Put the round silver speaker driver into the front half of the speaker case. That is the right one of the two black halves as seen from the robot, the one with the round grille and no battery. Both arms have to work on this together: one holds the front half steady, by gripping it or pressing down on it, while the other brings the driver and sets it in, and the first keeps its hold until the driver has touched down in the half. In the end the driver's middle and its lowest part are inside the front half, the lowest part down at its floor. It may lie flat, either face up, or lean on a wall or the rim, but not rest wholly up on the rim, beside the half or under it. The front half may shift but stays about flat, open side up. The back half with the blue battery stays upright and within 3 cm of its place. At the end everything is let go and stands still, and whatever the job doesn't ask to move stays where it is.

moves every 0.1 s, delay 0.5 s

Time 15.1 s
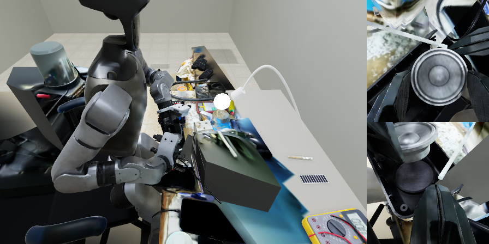C543 R496638356537554576590499457000e434603313 L495631365531577444441469425051e466604430

R497508494498502504500
R497508494497502504500
R497509494498502504500
R497509494497502504500
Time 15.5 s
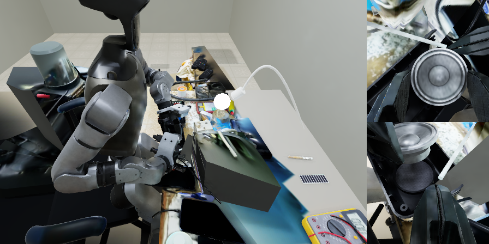C543 R496638356537554576591499458000e434603313 L495631365530577444441469426051e466604429

R496509494497502504500
R497509494497502504500 L499504500501498502490
R497509494498502504500 L499509499503496503490
R497509494498502504500 L499511499503496504490
R496509494497502504500 L499511500504496505490
R497508494498502504500 L499510501504495504490
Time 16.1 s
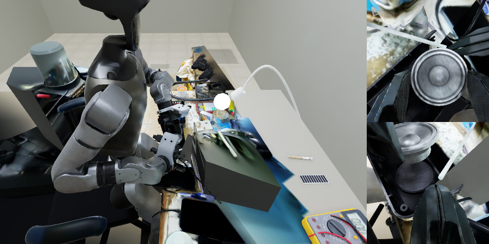C543 R496638356537554576591499457000e434603313 L495631365530577444441469426051e466604429

R497509494498501504500 L498509500503496504490
R496509494497501504500 L499508500502496504490
R497508495497501504500 L499508500502496504490
R497508495497502504500 L499507499501495504490
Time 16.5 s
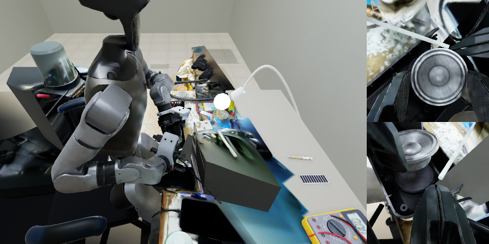C543 R496638356537554576590499457000e434603313 L495634365530580448445470422051e466606427

R496509494497502504500 L499506500501495503490
R497509494498501503500 L499506500501496503490
R497509494498501503500 L499505500501496502490
R497508494498501503500 L499505500501496502490
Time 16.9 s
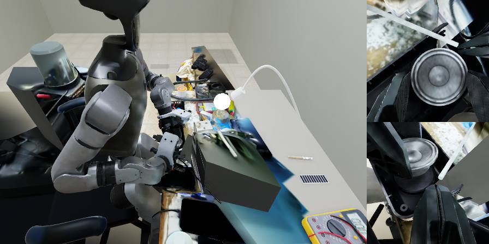C543 R496638356537554576590499457000e434603313 L495636364529582452450470419051e466607426

R497508494498502504500 L499504501501497502490
R497508494498502504500 L500505501502496502490
R497509494498502504500 L500505501502496503490
R497509494497502504500 L499505500501495504490
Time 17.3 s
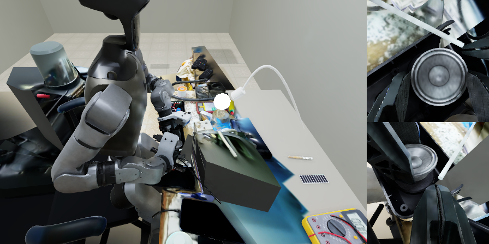C543 R496638356537554576590499457000e434603313 L495638364529584454456469416051e466608424

R497508494498502504500 L499505500501495504490
R497508494498502504500 L499504500500496503490
R496509494497502504500 L498504500
R496509494497502504500 L498504500
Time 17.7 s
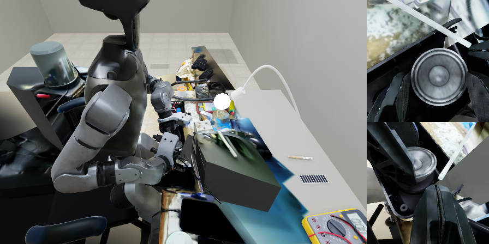C543 R496638356537554576591498458000e434603313 L495640364529586457462469413051e465609423

R497509494497502504500 L499503500
R497509494497502504500 L500502500
R496509494498502504500 L499501500
R497509494497501504500 L499502500
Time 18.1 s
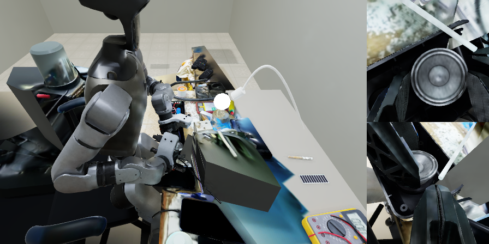C543 R496638356537554576591498458000e434603313 L495641364527587459467468411051e465610422

R497509494497501504500
R497509494497501504500
R496509494497502504500 L498501501
R497509494498502504500 L498501501
